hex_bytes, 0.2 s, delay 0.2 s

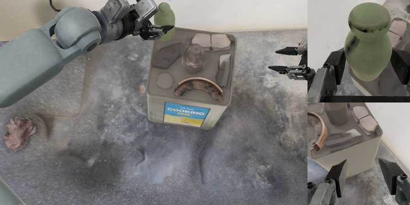R 318 997 389, -63 71 32, 46 0 89, 47. L 31 984 499, 65 64 41, 54 -1 -84, 55. Camera 1437, 0 96 26, 100 0 0

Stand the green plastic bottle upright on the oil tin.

8008008008008008008977FE7FB801800800800DBB
